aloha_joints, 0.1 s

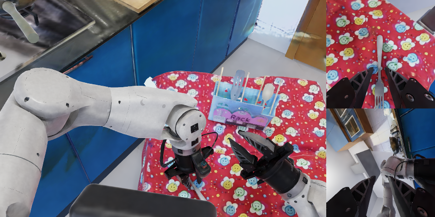R joints -42 -24 -4 -90 140 43 70, 375 -137 255, 34 82 45, -15 52 -84, 33. L joints 3 -78 28 -78 -26 7 -56, 356 -54 28, -22 -20 -95, -66 75 0, 31. Camera -15 -31 849, 60 10 -79, 17 -99 0
[0.060, -1.364, 0.491, -1.353, -0.448, 0.116, -0.986, 0.38, -0.735, -0.415, -0.063, -1.571, 2.447, 0.746, 1.217, 0.40]

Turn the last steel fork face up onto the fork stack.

[0.050, -1.357, 0.486, -1.367, -0.452, 0.122, -0.991, 0.39, -0.735, -0.415, -0.063, -1.571, 2.447, 0.746, 1.217, 0.39]
